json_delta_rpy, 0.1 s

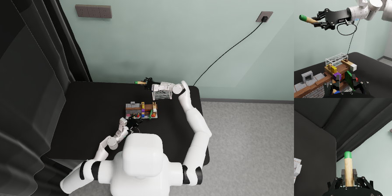R 610 17 324, 29 93 -21, 70 -6 71, 18. L 405 37 201, 79 -61 -1, -61 -79 6, 28. Camera -137 -11 1309, 53 0 -85, 3 -100 3

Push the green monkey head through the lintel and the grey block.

{"right": {"position": {"x": -9.9, "y": 1.5, "z": -5.5}, "rotation": {"roll": -2.1, "pitch": -0.7, "yaw": 2.6}, "grip": 0.00}, "left": {"grip": 0.42}}
